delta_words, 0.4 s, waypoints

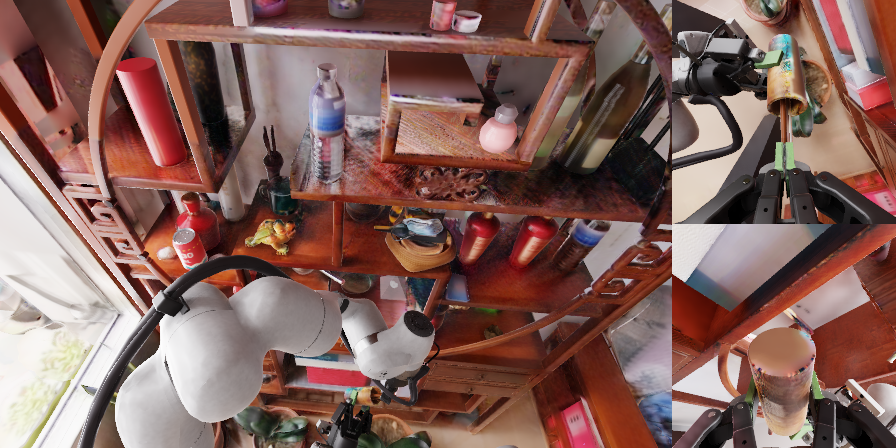R 95 1118 344, 39 -39 84, -77 -63 6, 50. L 162 1006 319, -8 99 -10, 50 13 86, 5. Camera 1099, 1 72 70, 100 -2 0

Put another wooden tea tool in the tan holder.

R right 0 tipaway 0 close 40 L left 19 down 28 away 6 tipaway 0 close 5
